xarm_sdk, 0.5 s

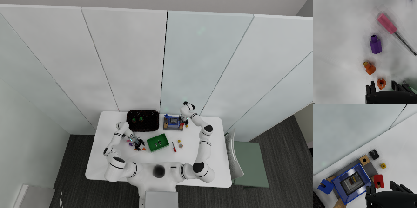R 453 -211 136, 12 -8 -99, -53 -85 0, 39. L 251 144 36, -23 -42 -88, 88 -47 0, 41. Camera -141 22 1462, 50 1 -86, 3 -100 1
right.set_servo_cartesian([452.7, -210.7, 135.8, 179.8, -7.9, -32.0])
right.set_gripper_position(528)
left.set_servo_cartesian([251.3, 144.5, 35.8, -179.8, 28.4, 61.8])
left.set_gripper_position(567)

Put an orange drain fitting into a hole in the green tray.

right.set_servo_cartesian([452.7, -210.8, 135.7, 179.9, -7.8, -31.9])
right.set_gripper_position(535)
left.set_servo_cartesian([249.9, 140.5, 23.4, -179.8, 28.3, 61.5])
left.set_gripper_position(564)
